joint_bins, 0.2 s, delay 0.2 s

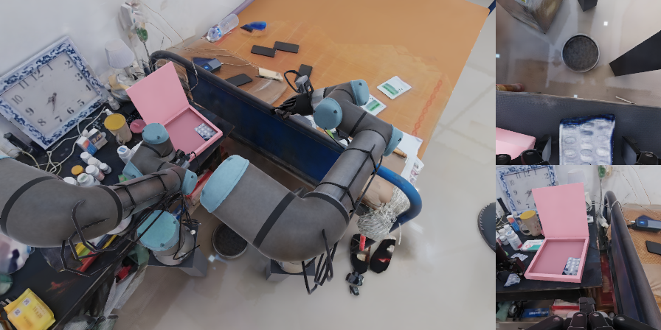R joints 55 -106 122 -89 -42 81, 438 -120 267, 26 72 -65, 86 -47 -18, 1. L joints 71 -103 154 -142 -90 -82, 282 264 9, 0 0 -100, -89 46 0, 79. Camera -196 -50 1042, 47 1 -88, 6 -100 2

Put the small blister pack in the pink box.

128 128 128 128 128 128 1 128 128 128 128 128 128 113
